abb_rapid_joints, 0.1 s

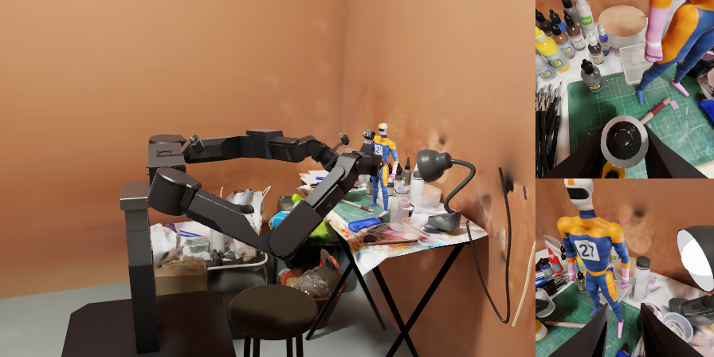R joints -68 24 23 -71 -54 17 55, 779 -169 218, 78 58 -23, 60 -80 1, 30. L joints 88 -13 -79 82 70 60 -58, 745 22 121, 77 -10 -63, -11 -99 1, 34. Torso joints 221. Base. Camera 84 -1721 771, 19 92 -34, 98 -21 0
T_ROB_R: MoveAbsJ [-67.7,23.9,22.9,-70.9,-54.1,16.7,54.7], vmax, fine, tool0;
T_ROB_R: g_MoveTo 30.5;
T_ROB_L: MoveAbsJ [87.6,-13.1,-79.1,81.8,70.1,60.2,-58.0], vmax, fine, tool0;
T_ROB_L: g_MoveTo 34.0;
Set_torso [221.0];
Set_base [0.0,0.0,0.0];

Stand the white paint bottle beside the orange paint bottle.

T_ROB_R: g_MoveTo 31.9;
T_ROB_L: MoveAbsJ [87.2,-11.4,-80.0,83.5,69.4,63.0,-58.2], vmax, fine, tool0;
T_ROB_L: g_MoveTo 22.8;
Set_base [0.0,0.0,-0.1];
